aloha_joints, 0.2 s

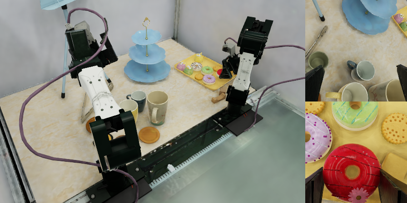R joints -64 81 35 -29 -55 -73, 211 -471 50, 80 20 -57, 26 -96 3, 62. L joints -12 57 63 -25 28 -16, 295 160 320, 73 -62 -29, -50 -77 40, 89. Camera -439 467 797, 61 -44 -66, -59 -81 0
[-0.204, 0.989, 1.101, -0.444, 0.480, -0.277, 1.00, -1.124, 1.408, 0.618, -0.503, -0.952, -1.271, 0.69]

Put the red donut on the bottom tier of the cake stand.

[-0.204, 0.989, 1.101, -0.445, 0.480, -0.277, 1.00, -1.135, 1.348, 0.645, -0.605, -0.957, -1.287, 0.62]
